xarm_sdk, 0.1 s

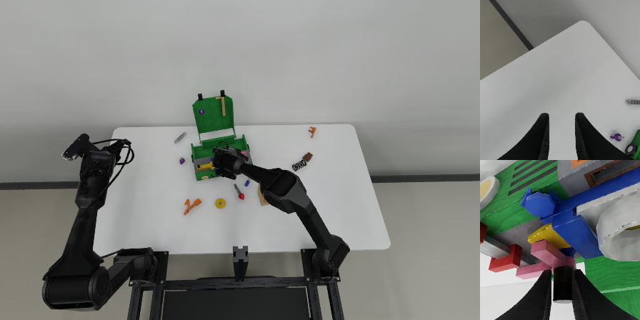R 432 0 80, 58 -20 -79, 32 95 0, 15. L 272 394 317, 51 38 -77, 77 -60 21, 17. Camera -126 -9 991, 50 -1 -87, -2 -100 1
right.set_servo_cartesian([432.1, 0.5, 79.9, 179.8, 37.9, 160.9])
right.set_gripper_position(125)
left.set_servo_cartesian([271.7, 393.8, 316.7, 164.7, -37.1, 61.2])
left.set_gripper_position(142)

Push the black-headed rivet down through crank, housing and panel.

right.set_servo_cartesian([431.1, 1.1, 83.1, 179.8, 38.0, 161.0])
right.set_gripper_position(234)
left.set_servo_cartesian([271.6, 393.8, 316.6, 164.7, -37.2, 61.1])
left.set_gripper_position(140)
